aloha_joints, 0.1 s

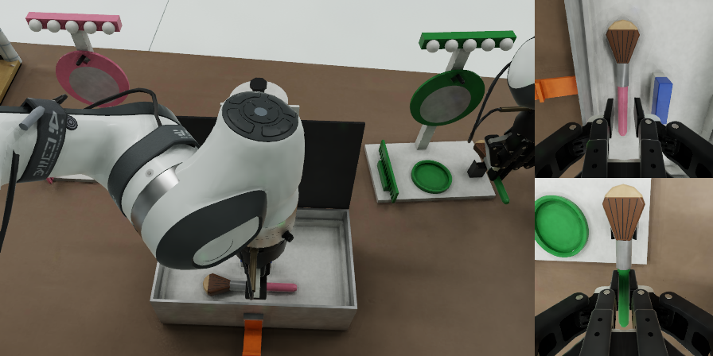R joints 20 13 -21 -117 16 127 -17, 571 -380 74, -4 14 -99, 12 -98 -14, 12. L joints -14 -6 -40 -134 -3 130 -141, 320 34 97, 0 1 -100, 100 6 0, 24. Camera 36 4 733, 59 4 -81, 9 -100 1
[-0.243, -0.100, -0.706, -2.338, -0.054, 2.268, -2.468, 0.28, 0.343, 0.226, -0.367, -2.050, 0.286, 2.214, -0.298, 0.14]

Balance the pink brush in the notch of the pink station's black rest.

[-0.243, -0.100, -0.706, -2.338, -0.054, 2.268, -2.468, 0.27, 0.326, 0.268, -0.356, -2.001, 0.331, 2.206, -0.345, 0.00]
